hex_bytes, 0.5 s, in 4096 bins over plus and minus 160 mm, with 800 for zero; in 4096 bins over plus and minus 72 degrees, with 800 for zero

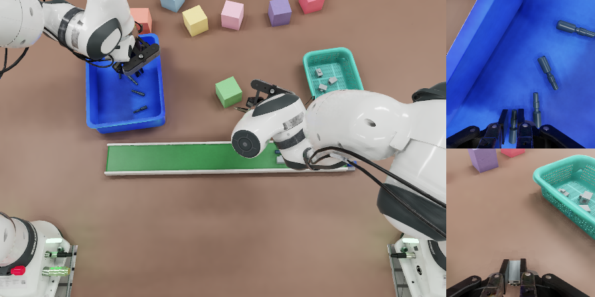R 135 1009 511, 28 71 65, 92 0 -39, 15. L -293 1017 633, 0 100 0, -75 -1 -66, 13. Camera 1038, -2 94 34, 100 2 0

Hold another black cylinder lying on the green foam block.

8978027607FF7FE801FE48048017C4800800800FFF
